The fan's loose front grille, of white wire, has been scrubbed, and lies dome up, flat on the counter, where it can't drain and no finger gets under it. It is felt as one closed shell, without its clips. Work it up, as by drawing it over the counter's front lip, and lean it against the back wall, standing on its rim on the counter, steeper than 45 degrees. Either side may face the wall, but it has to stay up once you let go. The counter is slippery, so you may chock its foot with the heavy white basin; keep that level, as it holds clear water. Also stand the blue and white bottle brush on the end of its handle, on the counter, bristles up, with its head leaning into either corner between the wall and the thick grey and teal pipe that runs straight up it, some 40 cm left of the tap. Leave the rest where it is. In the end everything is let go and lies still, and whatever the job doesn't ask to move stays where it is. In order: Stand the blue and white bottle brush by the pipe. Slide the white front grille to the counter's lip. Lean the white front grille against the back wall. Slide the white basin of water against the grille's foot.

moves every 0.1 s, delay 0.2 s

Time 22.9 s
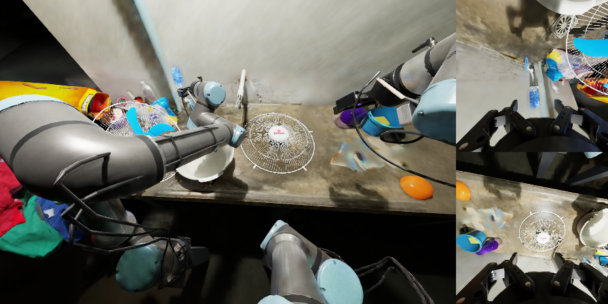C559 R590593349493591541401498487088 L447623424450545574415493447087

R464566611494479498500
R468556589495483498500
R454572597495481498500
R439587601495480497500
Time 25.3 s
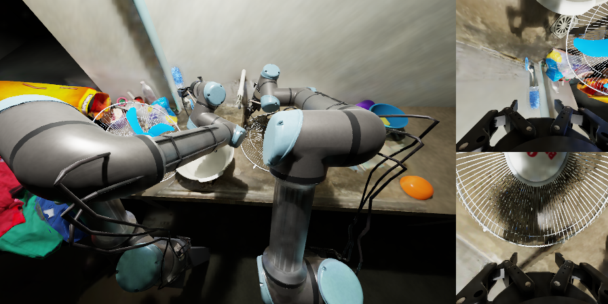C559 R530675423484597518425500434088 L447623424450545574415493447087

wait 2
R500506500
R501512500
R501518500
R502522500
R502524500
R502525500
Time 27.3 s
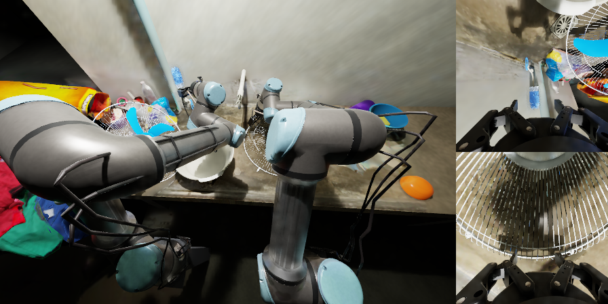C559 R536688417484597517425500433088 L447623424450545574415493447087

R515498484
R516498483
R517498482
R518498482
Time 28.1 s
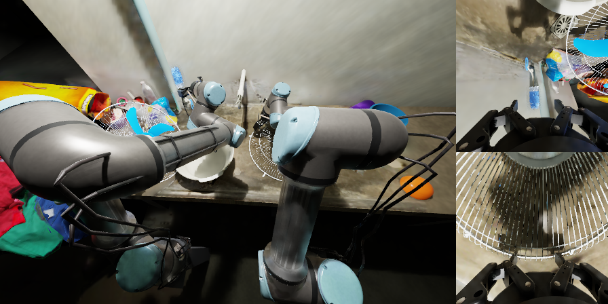C559 R543688409484597517425500433088 L447623424450545574415493447087

R517498482
R517498482
R517498481
R517498481
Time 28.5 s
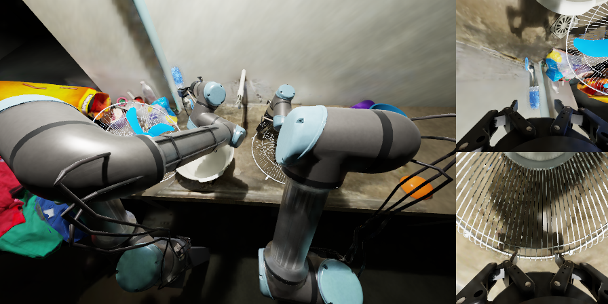C559 R547688405484597517425500433088 L447623424450545574415493447087

R517498481
R516498483
R516498483
R517498483
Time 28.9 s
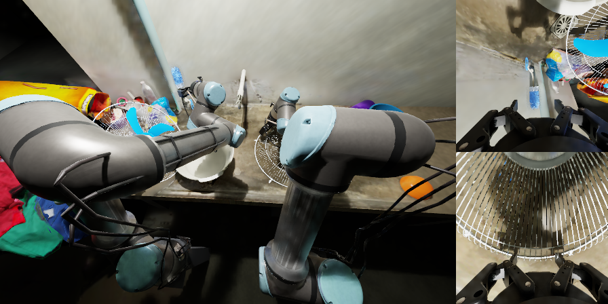C559 R551688400484597517425500433088 L447623424450545574415493447087

R517498482
R517498482
R517498482
R517498481
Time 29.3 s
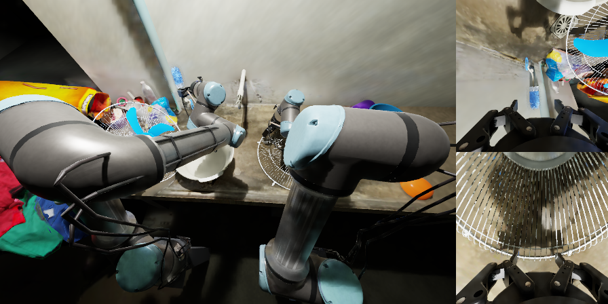C559 R555688396484597517425500433088 L447623424450545574415493447087

R517498481
R516498482
R517498482
R517499482
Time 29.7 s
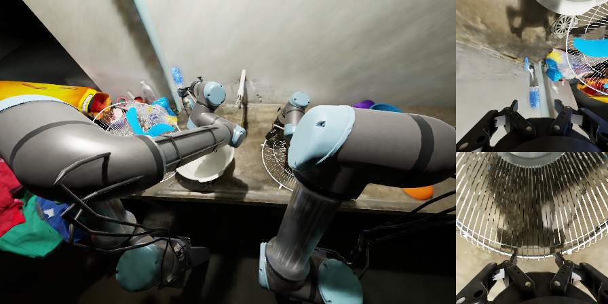C559 R558688392484597517425500433088 L447623424450545574415493447087

R517499482
R517499482
R517498481
R517498481
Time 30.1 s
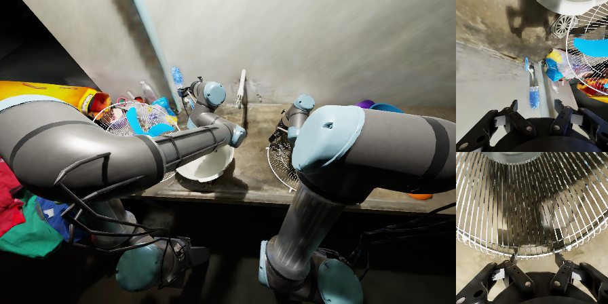C559 R562688387484597517425500433088 L447623424450545574415493447087

R517498481
R516498483
R516498483
R516498483
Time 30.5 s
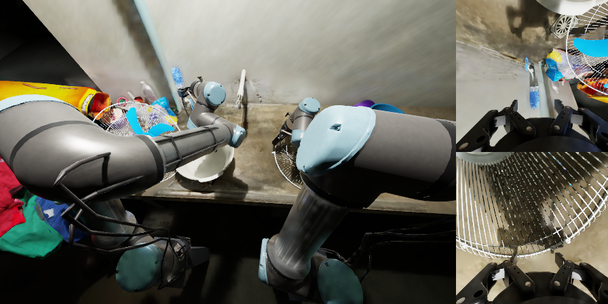C559 R566688383484597517425500433088 L447623424450545574415493447087

R517498482
R517498482
R517499481
R517499481
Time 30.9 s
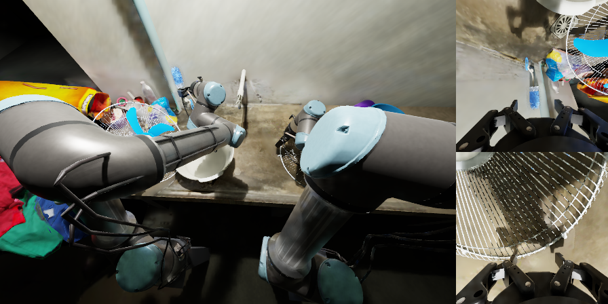C559 R570688379484597517425500433088 L447623424450545574415493447087

R517499481
R516499483
R516498483
R516498483
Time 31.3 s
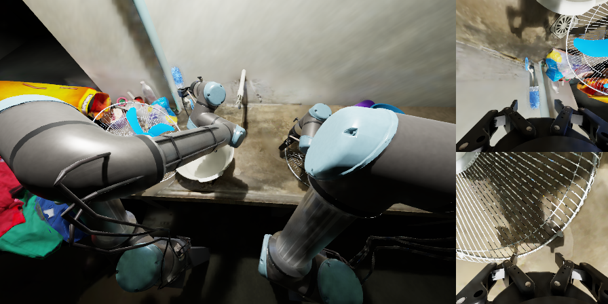C559 R574688374484597517425500433088 L447623424450545574415493447087

R517498482
R517498481
R517498481
R517499481
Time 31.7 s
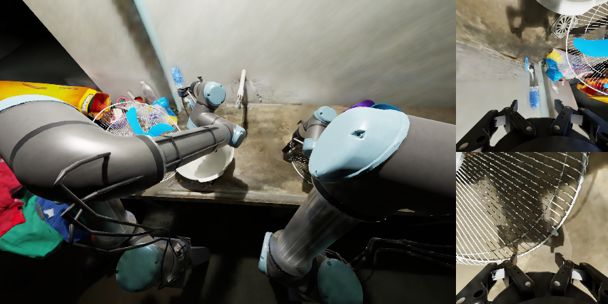C559 R578688370484597517425500433088 L447623424450545574415493447087

R517499481
R516499483
R516499483
R516498483
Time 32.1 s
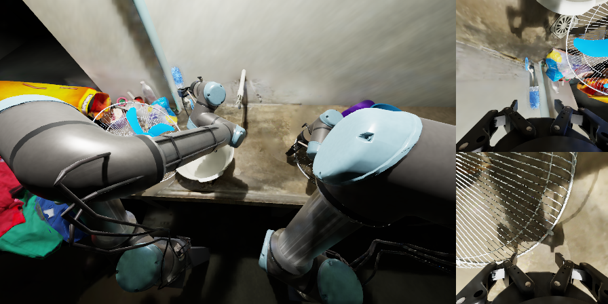C559 R581688366484597517425500433088 L447623424450545574415493447087

R517498482
R517498481
R517499481
R517499481
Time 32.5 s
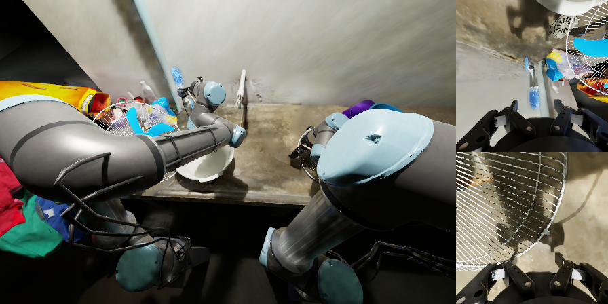C559 R585688361484597517425500433088 L447623424450545574415493447087

R517499481
R516499482
R515499483
R514499484
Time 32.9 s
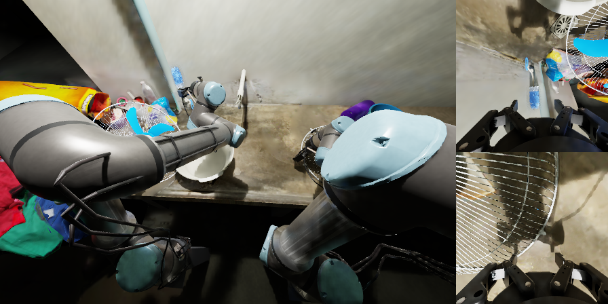C559 R590688357484597517425500433088 L447623424450545574415493447087

R512499485
R511499487
R510499488
R510499489
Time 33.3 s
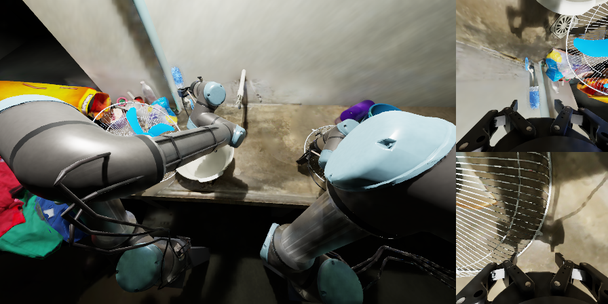C559 R593688353484597517425500433088 L447623424450545574415493447087

R509499490
R508499491
R507499492
R506499493
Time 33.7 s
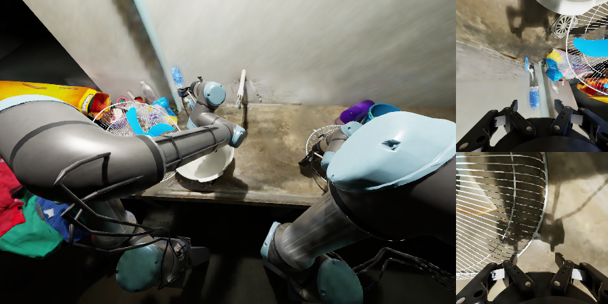C559 R595688351484597517425500433088 L447623424450545574415493447087

R506499494
R505499494
R505499495
R504499495
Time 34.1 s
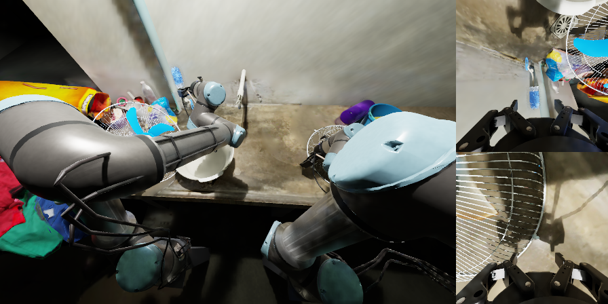C559 R596688349484597517425500433088 L447623424450545574415493447087

R504499495
R504499496
R504498496
R503498496
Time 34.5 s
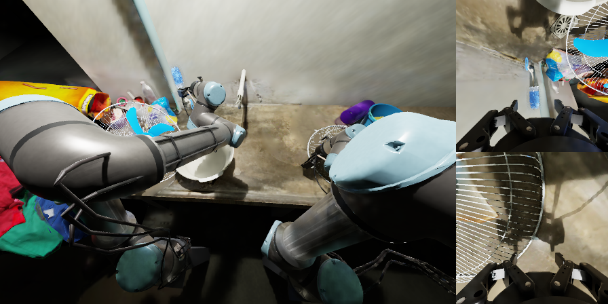C559 R597688348484597517425500433088 L447623424450545574415493447087

R503499496
R503499496
R503499497
R503499497
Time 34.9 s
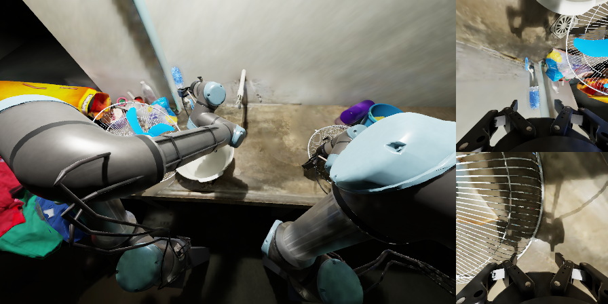C559 R598688347484597517425500433088 L447623424450545574415493447087

R503499497
R503499497
R503499497
R502499497
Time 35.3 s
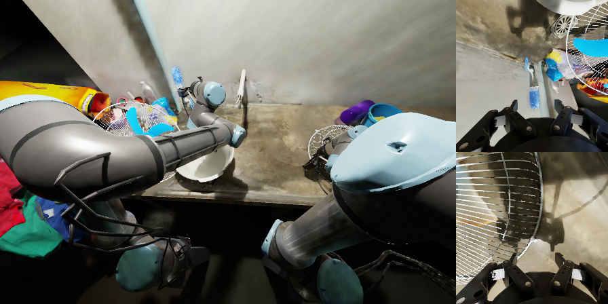C559 R598688347484597517425500433088 L447623424450545574415493447087

R502499498
R501499499
hold
hold
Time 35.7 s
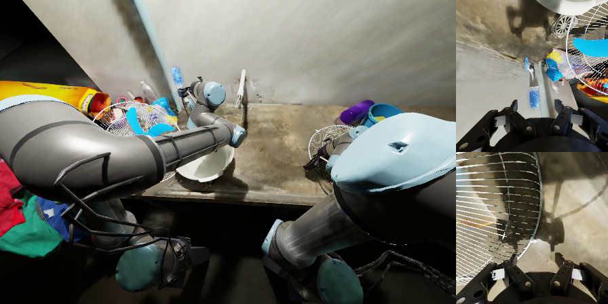C559 R599688346484597518425500433088 L447623424450545574415493447087

R500489500
R500479500
R501471498500501501500
R502465497
R508456482501503505500
R514448469502504508500
R520444454503505512500
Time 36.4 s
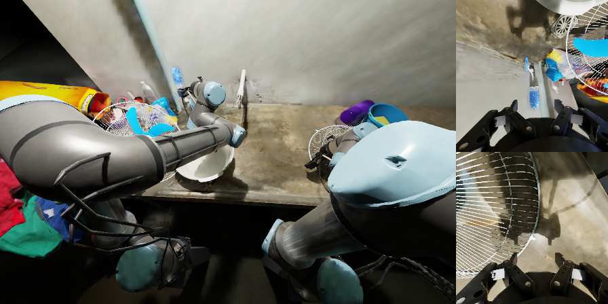C559 R599679344483597518425499434088 L447623424450545574415493447087

R523443444503506515500
R525444437503506517500
R526445434503506518500
R527445433504506518500
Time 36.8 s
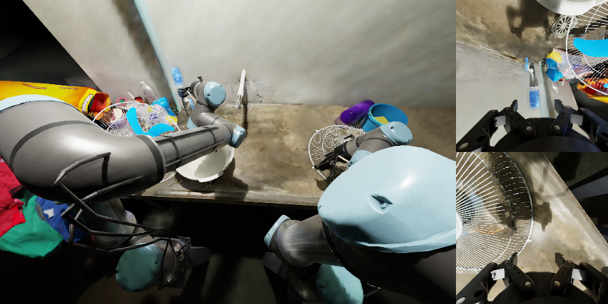C559 R604668334474594520423492437088 L447623424450545574415493447087

R527444432504507518500
R520457449503505513500
R520457449503505513500
R521456447503505514500
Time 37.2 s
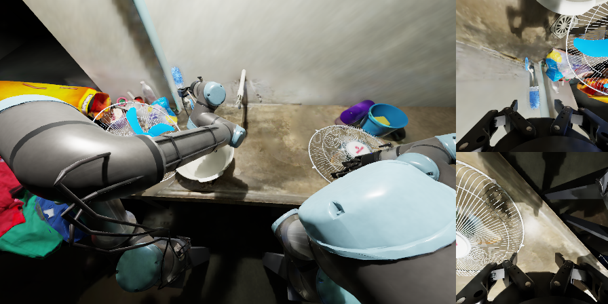C559 R611654317461589525421481441088 L447623424450545574415493447087

R524453442503506515500
R526449437503506516500
R527447434504507517500
R528445432504507518500
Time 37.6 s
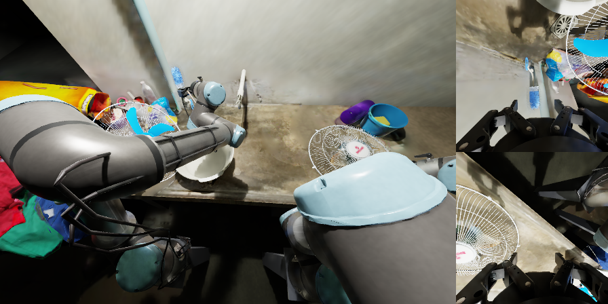C559 R617643303451583529421473444088 L447623424450545574415493447087

R521458448503505514500
R521458448503505514500
R522457446503505514500
R525453441503505515500
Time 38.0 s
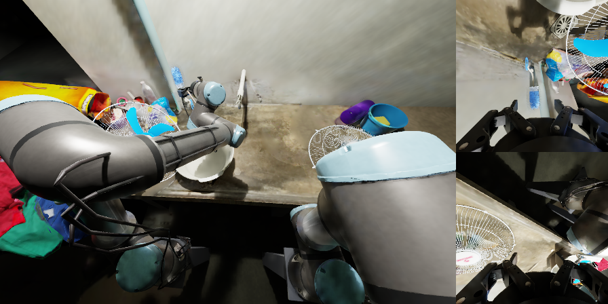C559 R622632289443575534423465447088 L447623424450545574415493447087

R527449436503506517500
R521460450502504513500
R514472465502503509500
R508484479501502505500
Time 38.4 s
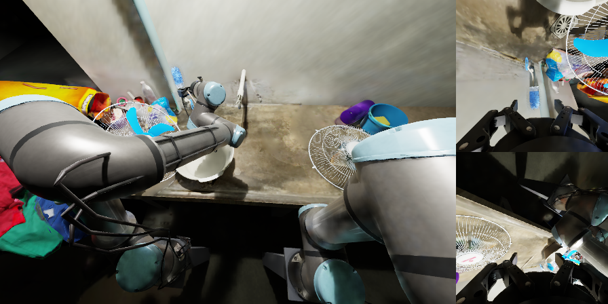C559 R628622277436567537425457450088 L447623424450545574415493447087

R504492489
R502497495
R502499497
hold
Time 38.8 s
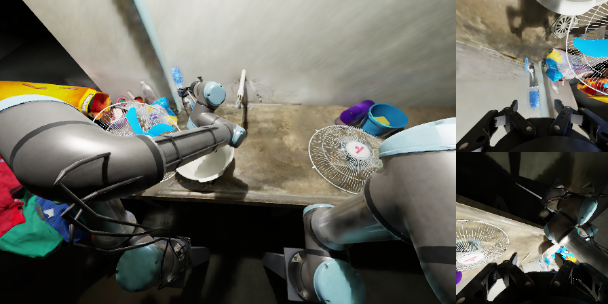C559 R630618272434564539426454451088 L447623424450545574415493447087

hold
hold
hold
hold
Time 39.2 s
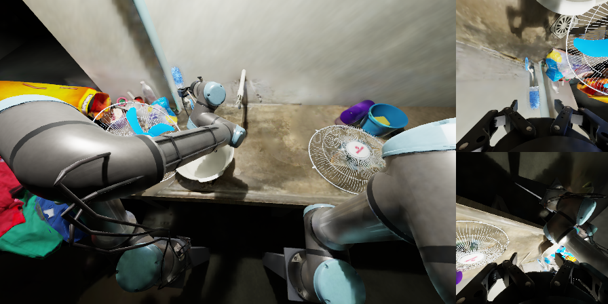C559 R630618271434564539426454451088 L447623424450545574415493447087

hold
R501501502
R506504503497500499500
R513510506495500498500
R523516510491501497500
R533523514488501495500
R543529521484502493500
R552535529482503491500
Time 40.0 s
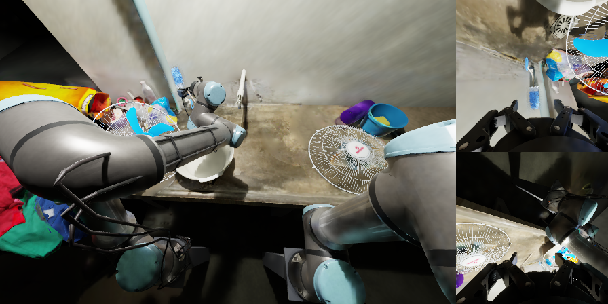C559 R635621274436568535425453454088 L447623424450545574415493447087

R560540538480505489500
R567544549480506486500
R571547562480508484500
R573549575481510482500
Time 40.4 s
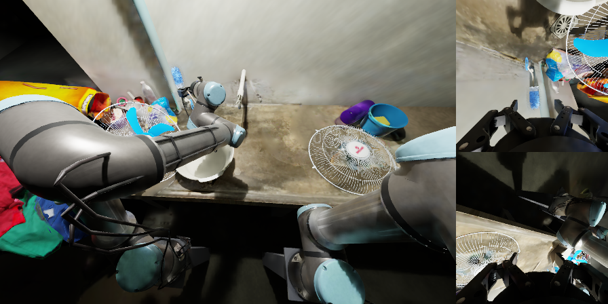C559 R649630282443578525419453464088 L447623424450545574415493447087

R572550589482512480500
R569550602485513479500
R550538583490511483500
R545537592492511483500
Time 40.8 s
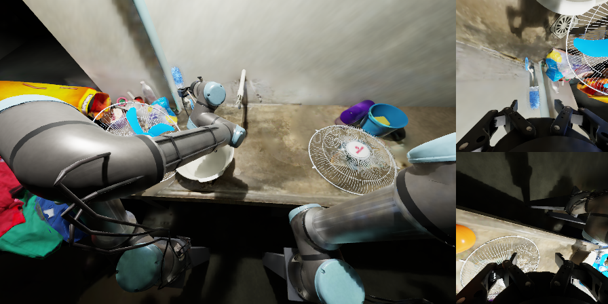C559 R664641298456588517411460477088 L447623424450545574415493447087

R539537602495513482500
R534539618497514481500
R525531597499512485500
R518530606501513485500
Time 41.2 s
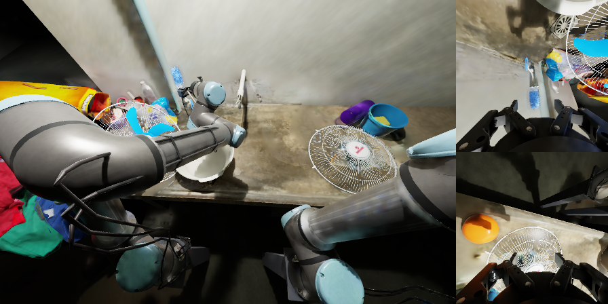C559 R676652324474595515404475489088 L447623424450545574415493447087

R510529612503513485500
R502530623506515485500
R498524599505512488500
R491523602507512489500
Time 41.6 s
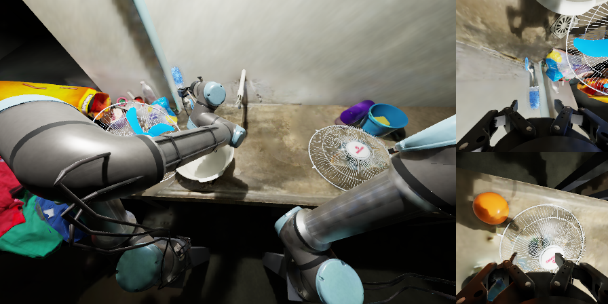C559 R680658347486597518401486498088 L447623424450545574415493447087

R484521602509512491500
R477521605510512491500
R471520604511511492500
R468518597511510493500
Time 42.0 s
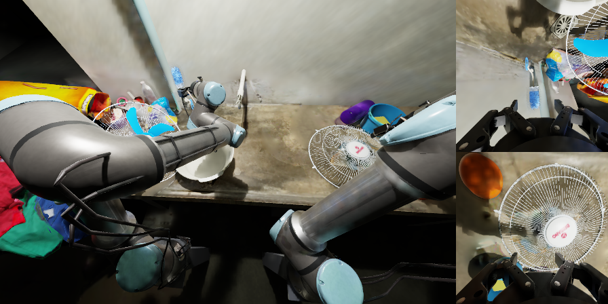C559 R677664375498597526401496509088 L447623424450545574415493447087

R468515584511509495500
R471512568509507497500
R478509549507506498500
R485506531504504499500
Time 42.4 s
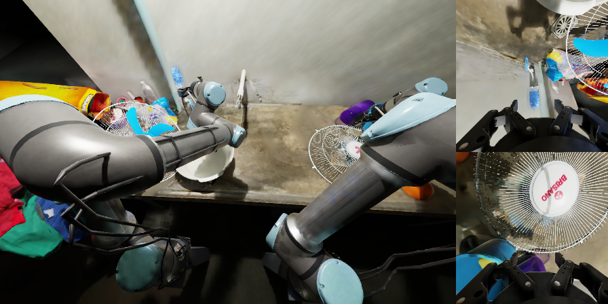C559 R669668396505594534401500517088 L447623424450545574415493447087

R491503518503502499500
R496502509
R498501504
R499501502
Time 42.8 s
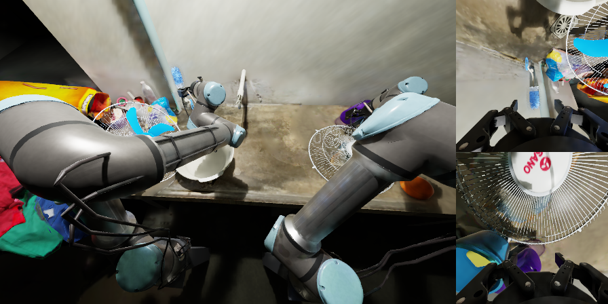C559 R667669402507593537402500519088 L447623424450545574415493447087

hold
hold
hold
hold
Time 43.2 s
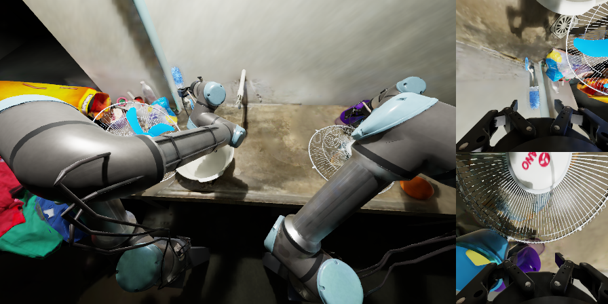C559 R666670402507593537402500519088 L447623424450545574415493447087

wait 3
R500505500
R500511500
R501517501
R501521501
R501523502
R500524502
R500525502
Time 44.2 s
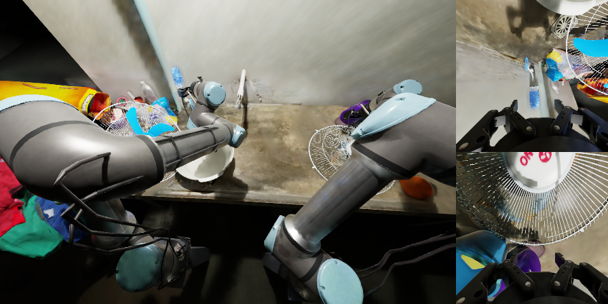C559 R666673402507593537402500519088 L447623424450545574415493447087

R500524502
R498520496
R496517491
R494513486
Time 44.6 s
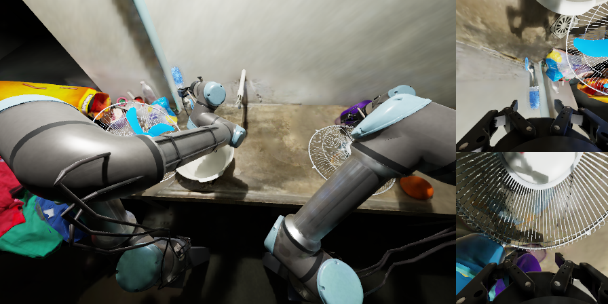C559 R666679403507593537402500519088 L447623424450545574415493447087

R493511482
R493509480
R493507480
R492505479
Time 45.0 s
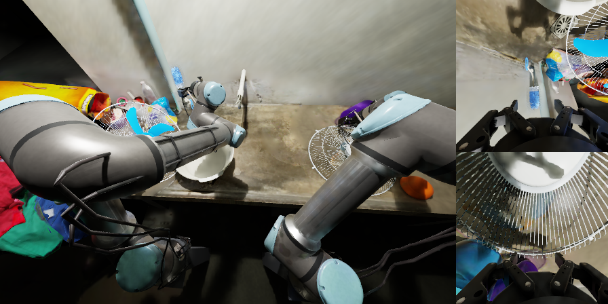C559 R664683399507593537402500519088 L447623424450545574415493447087

R491503479
R490500478
R489498478
R489497478
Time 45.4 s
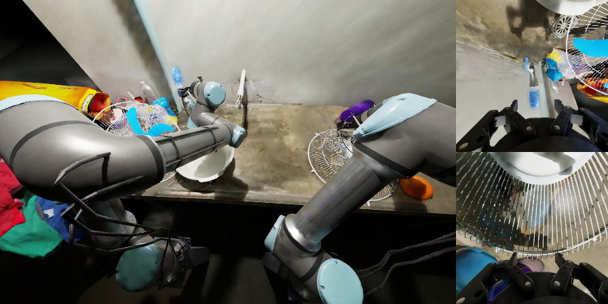C559 R662685394507593537402500519088 L447623424450545574415493447087

R489497478
R489497478
R489497479
R490497479500501500500
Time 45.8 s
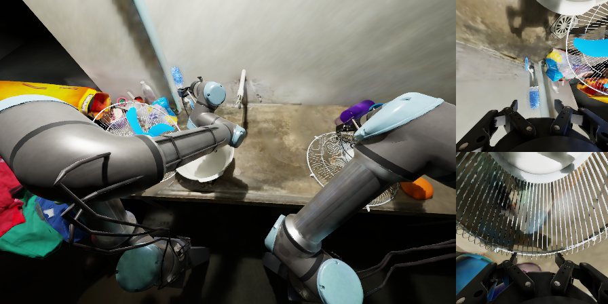C559 R659685389507593537402500519088 L447623424450545574415493447087

R491497479500502500500
R492498478
R492498477500503500500
R493498476500504500500
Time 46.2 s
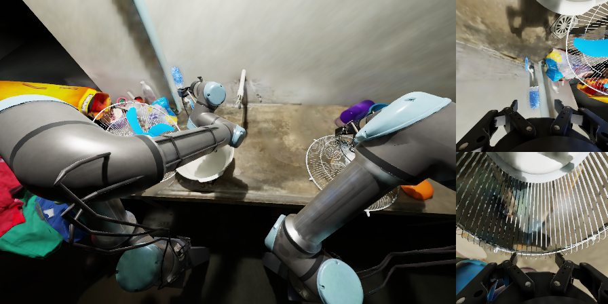C559 R656685384507593536402499520088 L447623424450545574415493447087

R493497476500504499500
R493497476500504499500
R494497477500504499500
R494497477500504499500
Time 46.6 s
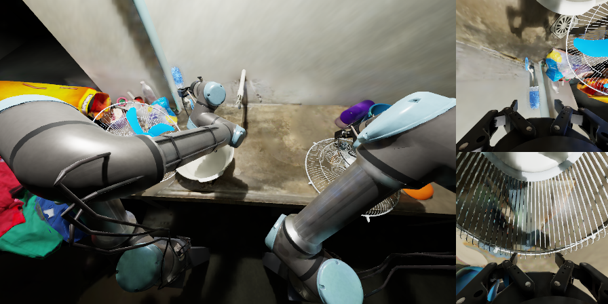C559 R654685379508593536403499522088 L447623424450545574415493447087

R494498477500504500500
R494498476500504500500
R494498476500504500500
R494498476500504499500
